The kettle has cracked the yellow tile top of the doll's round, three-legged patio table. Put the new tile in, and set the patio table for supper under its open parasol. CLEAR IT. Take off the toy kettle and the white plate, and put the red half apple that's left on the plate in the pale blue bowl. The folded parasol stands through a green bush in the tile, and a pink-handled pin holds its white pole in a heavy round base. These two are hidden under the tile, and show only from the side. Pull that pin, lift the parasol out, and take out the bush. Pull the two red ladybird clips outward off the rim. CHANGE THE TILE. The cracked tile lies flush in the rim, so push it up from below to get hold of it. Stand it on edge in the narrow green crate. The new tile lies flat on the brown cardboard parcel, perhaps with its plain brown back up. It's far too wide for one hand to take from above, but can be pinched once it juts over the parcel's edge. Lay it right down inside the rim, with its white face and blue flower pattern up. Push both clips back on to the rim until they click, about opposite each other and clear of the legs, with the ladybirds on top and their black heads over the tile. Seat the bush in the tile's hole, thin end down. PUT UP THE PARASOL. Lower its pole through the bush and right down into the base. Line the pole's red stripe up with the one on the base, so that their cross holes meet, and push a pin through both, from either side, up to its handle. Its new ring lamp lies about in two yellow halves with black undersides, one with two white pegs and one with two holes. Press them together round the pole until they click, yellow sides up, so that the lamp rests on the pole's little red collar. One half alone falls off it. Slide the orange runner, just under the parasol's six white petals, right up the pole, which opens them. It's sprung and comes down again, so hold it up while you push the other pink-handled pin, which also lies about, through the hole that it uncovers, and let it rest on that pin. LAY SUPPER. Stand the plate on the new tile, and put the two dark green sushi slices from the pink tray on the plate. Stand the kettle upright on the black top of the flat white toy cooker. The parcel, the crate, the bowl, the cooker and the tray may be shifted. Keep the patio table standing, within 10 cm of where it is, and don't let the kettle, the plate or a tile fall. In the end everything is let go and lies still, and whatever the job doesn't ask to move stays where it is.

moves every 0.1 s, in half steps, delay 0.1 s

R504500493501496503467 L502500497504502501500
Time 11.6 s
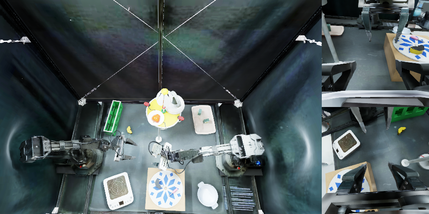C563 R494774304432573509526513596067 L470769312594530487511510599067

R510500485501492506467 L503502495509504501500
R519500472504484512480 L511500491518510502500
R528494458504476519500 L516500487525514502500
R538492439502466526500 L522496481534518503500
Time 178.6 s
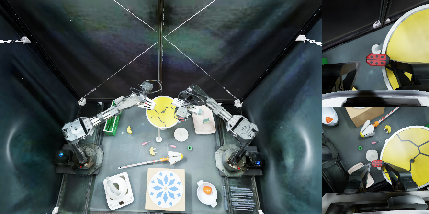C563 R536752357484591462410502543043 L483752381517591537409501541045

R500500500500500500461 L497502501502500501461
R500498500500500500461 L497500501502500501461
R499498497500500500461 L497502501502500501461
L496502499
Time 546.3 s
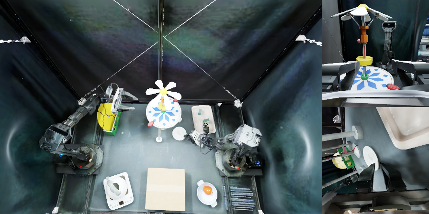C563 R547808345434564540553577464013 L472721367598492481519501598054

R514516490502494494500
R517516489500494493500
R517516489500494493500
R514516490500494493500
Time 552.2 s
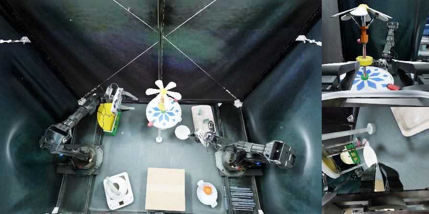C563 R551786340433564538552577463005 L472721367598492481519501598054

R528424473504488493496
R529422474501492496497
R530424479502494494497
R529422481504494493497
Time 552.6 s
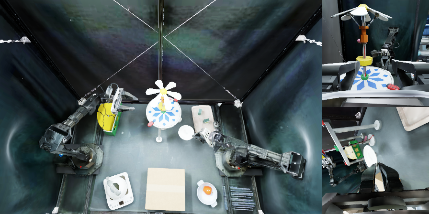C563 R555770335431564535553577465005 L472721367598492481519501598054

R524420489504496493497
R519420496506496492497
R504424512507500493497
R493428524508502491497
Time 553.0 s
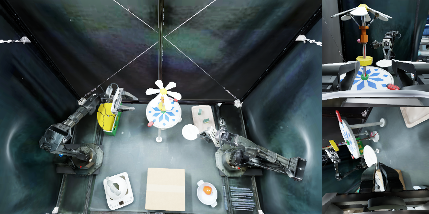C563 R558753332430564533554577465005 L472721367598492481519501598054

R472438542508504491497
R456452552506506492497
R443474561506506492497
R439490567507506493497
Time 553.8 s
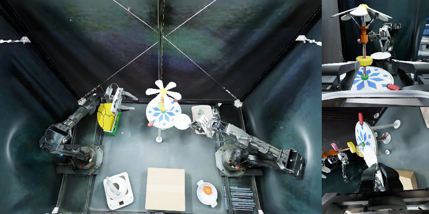C563 R543739343432564536553577465005 L472721367598492481519501598054

R467518550513500494497
R474522543513500494497
R481524540514500493497
R488518533513500494497
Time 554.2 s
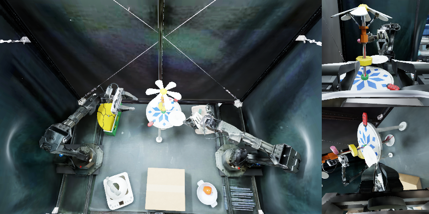C563 R537741348433563538554577467005 L472721367598492481519501598054

R495520526511500495497
R500526522509500494497
R504530519507500493497
R508536517507502490497
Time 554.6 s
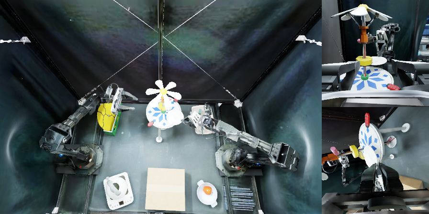C563 R535742350432562540553579469005 L472721367598492481519501598054

R508536517507502490497
R507536514507500490497
R506534513506498492497
R507530512506498492497
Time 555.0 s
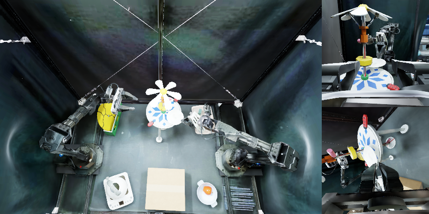C563 R535745350433562540553578468005 L472721367598492481519501598054

R507526512506500492497
R506522513506500492497
R507522514506500492497
R507522512506498492497
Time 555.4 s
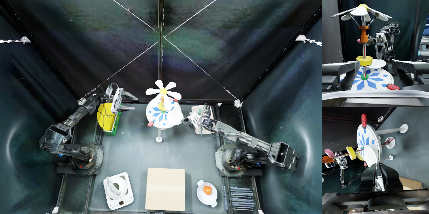C563 R535745350433562540553578468005 L472721367598492481519501598054

R507520512506498492497
R508522513506500492497
R507522514507500493497
R507520514507500493497
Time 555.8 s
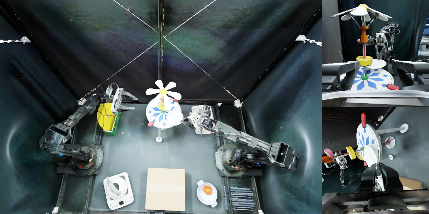C563 R535746350433562540553578468005 L472721367598492481519501598054

R507520514506500492497
R508520513506500492497
R508520513506500492497
R507520512506500492497
R506518513506500492497
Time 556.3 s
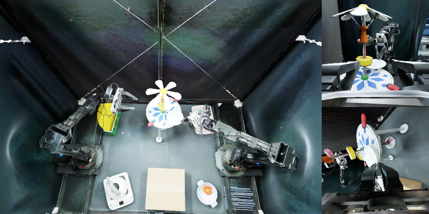C563 R535746350433562540553578468005 L472721367598492481519501598054

R507520512506498492497
R507518512506498492497
R506518513507498493497
R507518514507500493497
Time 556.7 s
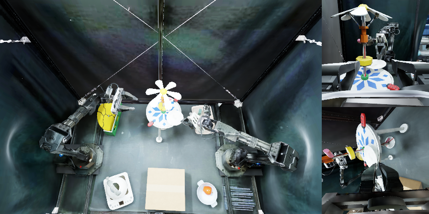C563 R535746350433562540554578468005 L472721367598492481519501598054

R507518514507500493497
R507520514506500492497
R507518514504500493497
R506518513506500494497
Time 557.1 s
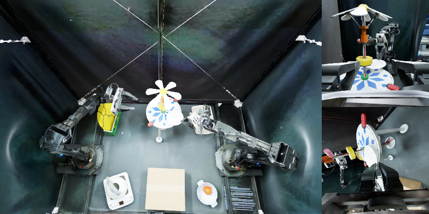C563 R535746350433562540554578468005 L472721367598492481519501598054

R506516513507500493497
R507518514507500493497
R508520513506498492497
R507518512506498492497
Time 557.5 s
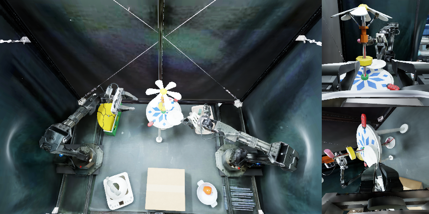C563 R535746350433562540553578468005 L472721367598492481519501598054

R508520513506500492497
R507518514507500493497
R507516514507500493497
R507518514506500492497
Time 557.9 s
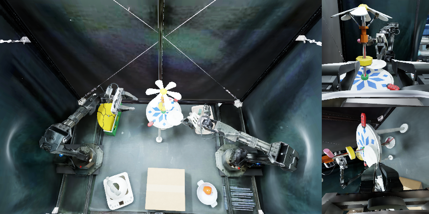C563 R535746350433562540554578468005 L472721367598492481519501598054

R507518514507500493497
R507518514507500493497
R504518515507500493497
R506522513506500492497
R502524516504500493497
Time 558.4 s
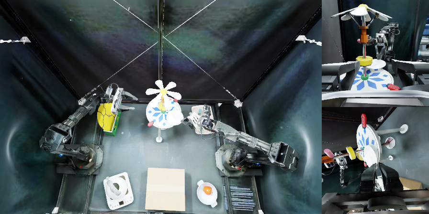C563 R535746351433562540554578469005 L472721367598492481519501598054

R501526517506498492497
R499526519506498492497
R499530519506500492497
R501530520507500493497
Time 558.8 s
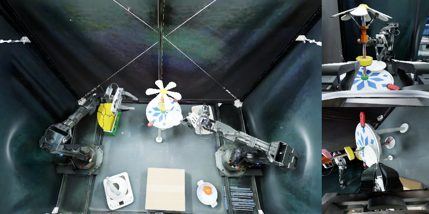C563 R534747351433563539554578468005 L472721367598492481519501598054

R502528518506500494497
R506532516506500492497
R509534516506500492497
R510534514506500492497
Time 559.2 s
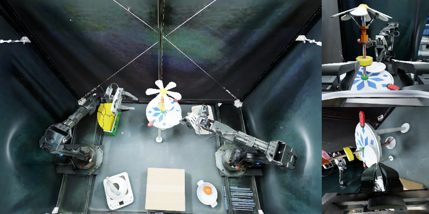C563 R533749351433562540554578468005 L472721367598492481519501598054

R510534514507500493497
R510534514506500492497
R509532516506500492497
R508530513506500492497
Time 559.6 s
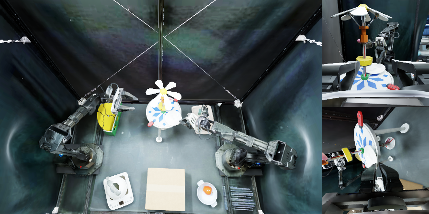C563 R533750352432562540553579469005 L472721367598492481519501598054

R509534511504498491497
R500500500500500500497
hold
R502502504
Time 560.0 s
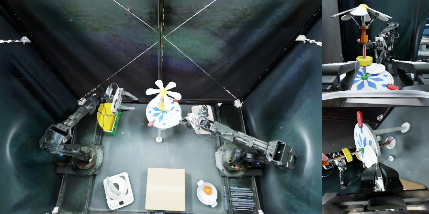C563 R533750351432561540552579467005 L472721367598492481519501598054

R502504508505498496497
R502504508507498497497
R503508509508498496497
R502506511508498496497
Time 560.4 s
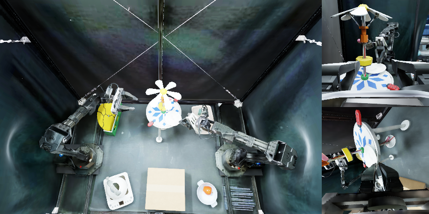C563 R533750351431561539551579465005 L472721367598492481519501598054

R503506509508498496497
R502506511508498496497
R502506511508498496514
R503508509508498496511
R502508511509498494507
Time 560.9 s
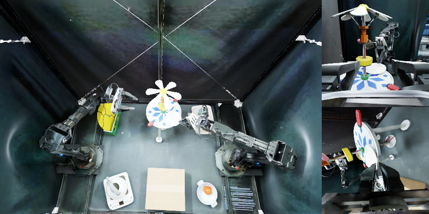C563 R532750351431561539551579465011 L472721367598492481519501598054

R503508509509498494500
R503508509508498496500
R503506509508498496500
R503508509508498496500
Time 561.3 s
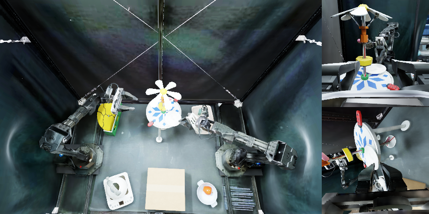C563 R533750351431561539550579466015 L472721367598492481519501598054

R503508509508498496500
R506508506508496496500
R508508506508498496500
R518510502509498494500
R524514499507498493500
R535526502511496491500
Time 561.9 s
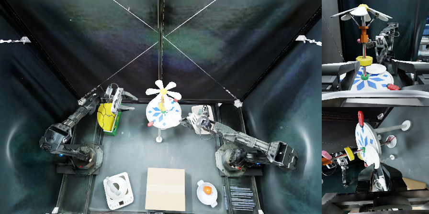C563 R533748350430560540550580466015 L472721367598492481519501598054

R545538504515494488500
R557556516526490486500
R562570527534488482500
R546558525524494485500
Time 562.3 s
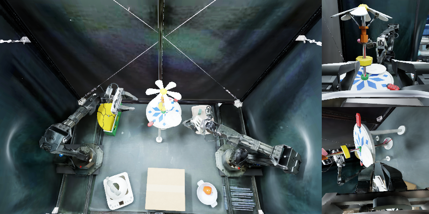C563 R540752349430559541554581477015 L472721367598492481519501598054

R542562528527494484500
R545572530534492482500
R540562527528494483500
R542564528529494481500
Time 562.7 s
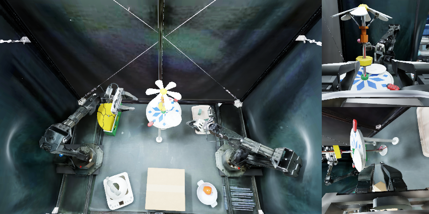C563 R546761353432556547559580492015 L472721367598492481519501598054

R545574530534492477500
R538566525528494480500
R541564525530494477500
R548574525535492473500
